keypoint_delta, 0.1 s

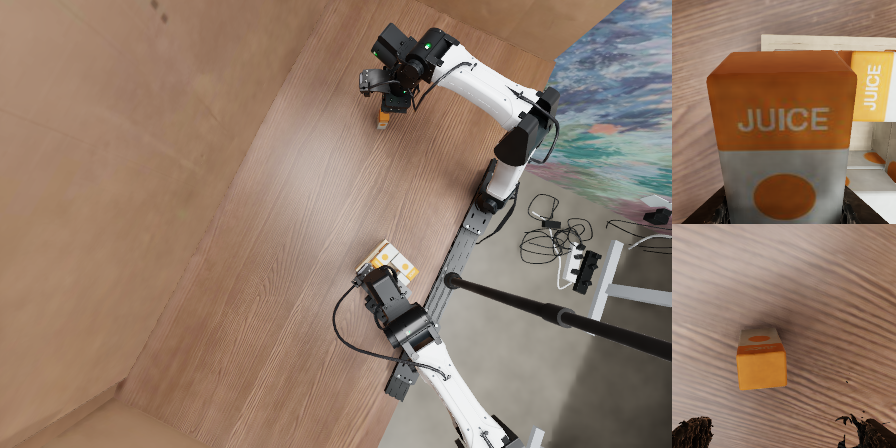R 145 796 401, -15 98 14, 4 -14 99, 60. L 120 803 -119, -8 99 15, 68 -6 73, 36. Camera 964, 0 100 7, 100 0 0

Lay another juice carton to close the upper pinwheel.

R498512505508500486500504496 L506498502487498498502497513
